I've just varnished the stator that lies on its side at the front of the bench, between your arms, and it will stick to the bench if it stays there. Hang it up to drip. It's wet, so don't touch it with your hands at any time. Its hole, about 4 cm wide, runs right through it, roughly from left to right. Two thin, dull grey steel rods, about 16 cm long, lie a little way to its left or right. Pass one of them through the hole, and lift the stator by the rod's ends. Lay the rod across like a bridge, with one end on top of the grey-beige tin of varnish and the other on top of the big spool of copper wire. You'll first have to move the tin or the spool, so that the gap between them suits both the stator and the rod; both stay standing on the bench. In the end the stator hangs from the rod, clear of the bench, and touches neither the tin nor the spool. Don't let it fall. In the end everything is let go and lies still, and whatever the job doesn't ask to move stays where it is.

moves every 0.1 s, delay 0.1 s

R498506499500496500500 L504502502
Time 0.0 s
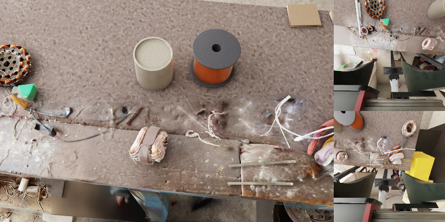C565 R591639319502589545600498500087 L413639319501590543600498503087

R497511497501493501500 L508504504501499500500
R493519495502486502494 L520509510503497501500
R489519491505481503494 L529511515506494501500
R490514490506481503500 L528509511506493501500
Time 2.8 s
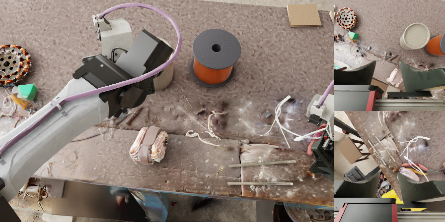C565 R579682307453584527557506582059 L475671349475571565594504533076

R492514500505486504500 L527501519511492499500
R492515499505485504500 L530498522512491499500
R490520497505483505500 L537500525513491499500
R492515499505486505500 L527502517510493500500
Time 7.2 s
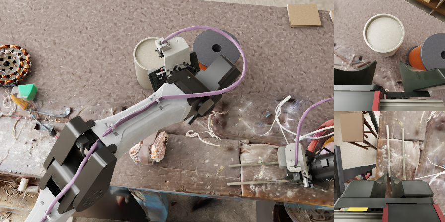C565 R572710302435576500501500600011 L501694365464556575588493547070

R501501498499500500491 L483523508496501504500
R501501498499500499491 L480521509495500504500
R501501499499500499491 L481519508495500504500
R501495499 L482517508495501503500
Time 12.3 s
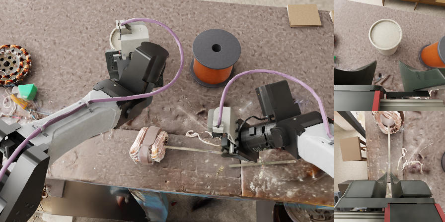C565 R532702317432573508514502599010 L480688369491555583599499511069

R489503503499503497491 L500519476490535504494
R489504503499503497491 L503518476491536503500
R489505503499502497491 L505518475491536503500
R490508503498502497491 L505518474491536503500
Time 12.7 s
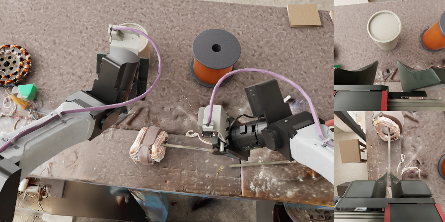C565 R527701318431572510514500599010 L475689363510559580599502486062

R490509503498502496491 L505517473492536502500
R489509503498503496491 L506516473493537501500
R489508503499503496491 L506515472493537501495
R489508503499503497491 L506515471493538500495
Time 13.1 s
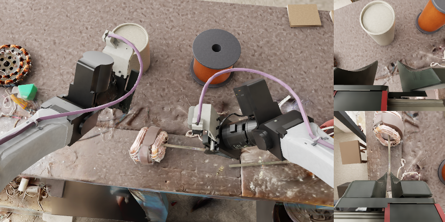C565 R522701318432572509514500599010 L471689358527563572592505461061

R489508504498503497491 L506515469493538500495
R489509504498503496491 L506515469493538500500
R489509504498503496491 L507513468493538499500
R489508504499502496491 L507512468494537498500
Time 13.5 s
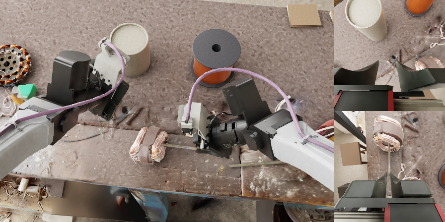C565 R517701319432572509514501599010 L468691351543569559578505437056

R489508504499502497491 L507508470496537497500
R489508504500502497491 L508505472497537496500
R489509504499503497491 L509502474498537495494
R489509504499503496491 L510497479499537493494
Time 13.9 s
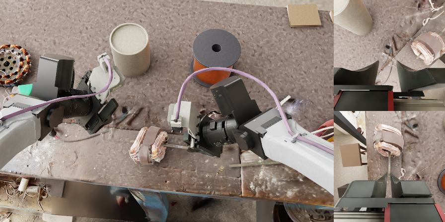C565 R512701319432572509514501599010 L464695341554575538557501418054

R489509505499503496491 L514496483501536492495
R490509505500503496491 L516501484501536492500
R492509504500503497491 L522510481499535492500
R494509504499502497491 L525515481498534492500
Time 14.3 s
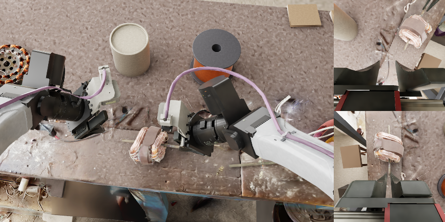C565 R507701320432573509514501599010 L463694334561577518531498405049

R498509504499502496491 L529515485499529492500
R501509504500502496491 L530513489499523491500
R503510502500502496491 L531512489498519491500
R504510501499502496491 L527510490496514491500
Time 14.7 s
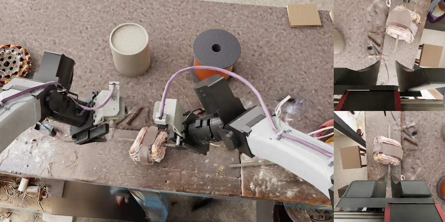C565 R505701320432572509514501599010 L466698330563578504508498400049

R504510501499502496491 L525509490495512491500
R504510501499502496491 L524508490495510491500
R503509501499502497491 L524508490494510491500
R502506500 L523509490494509491500
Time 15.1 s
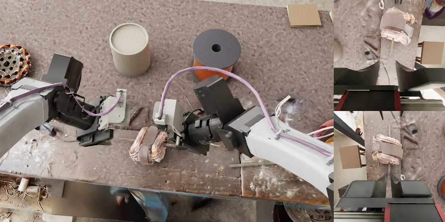C565 R506702321433574510515501599010 L469700328563578499500499400049

R502503500 L523510490493509491500
R501502499 L523509489493509491500
L521507491494507491500
L519505492494506491500
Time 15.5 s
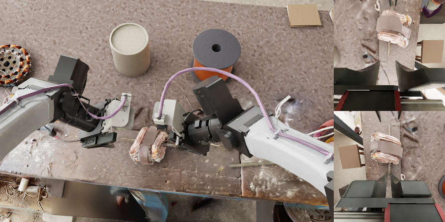C565 R506703321434575510517501599010 L471702327562578496495499400049

L517505493494505492500
L517505493494505492500
L517504493494505491500
L516505493494504492500
L514503493494503492500
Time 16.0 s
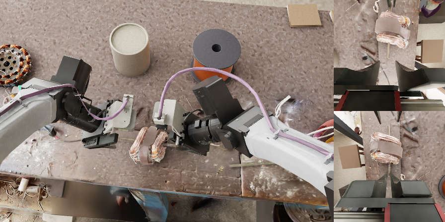C565 R506703321434575510517501599010 L472702327563577494493498400049

L512499495496503493500
L509497497497502494500
L506497499499501496500
L503499499
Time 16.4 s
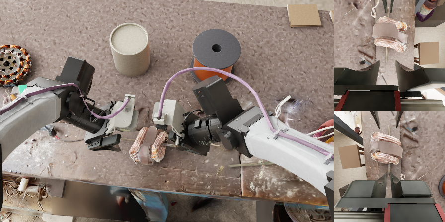C565 R506703321434575510517501599010 L475703325567574489490494401049

hold
hold
hold
hold
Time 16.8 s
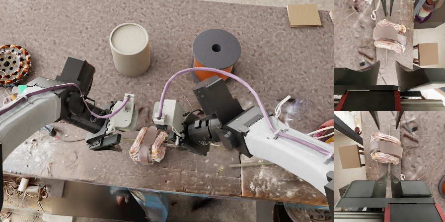C565 R506703321434575510517501599010 L475702325568572489490494401049

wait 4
L499501499
L499501499
R498500500 L499501499
R496500501 L499501499
R494499501 L498501499
R493498502 L499501499
R494496504
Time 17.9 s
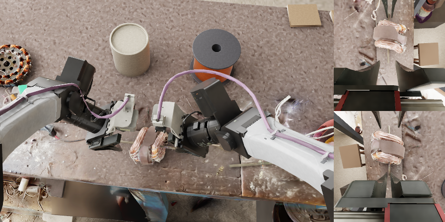C565 R506704320435575509516502599010 L475702325568572489490494401049

R495494506
R496493507
R496492507
R496492507
R496492507
R496492507
R497493506
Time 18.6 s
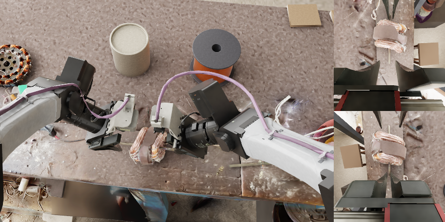C565 R505705319435575508516503599010 L475703325568573489490494401049

R498495505
R499498503
R500498502
hold
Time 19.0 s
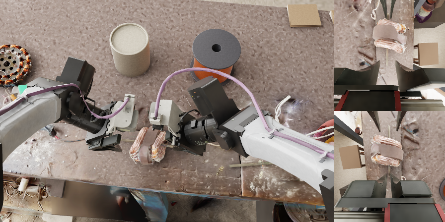C565 R504703321434575510516502599010 L475703325568573489490494401049

hold
hold
L500500500500500500460
L500500500500500500460
L500500500500500500469
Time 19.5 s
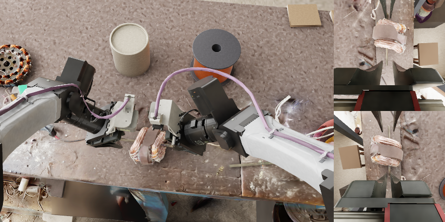C565 R504703321434575510516501599010 L475703325568573489490494401019

L500500499500500500491
L500500499499500500494
L500500499499500500494
L500499499500500500494
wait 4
R500494500 L500494500
R500489500 L500489500
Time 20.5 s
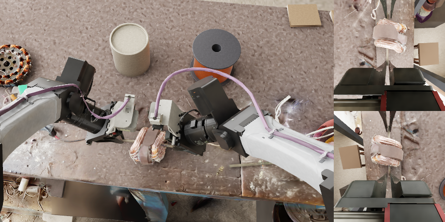C565 R504703321434575510516502599010 L475703325568573489490494401007

R500483501 L500483501
R500479503 L500478505
R499474506504501500491 L500473509504500499494
R500471507505501500491 L501469511505500499494
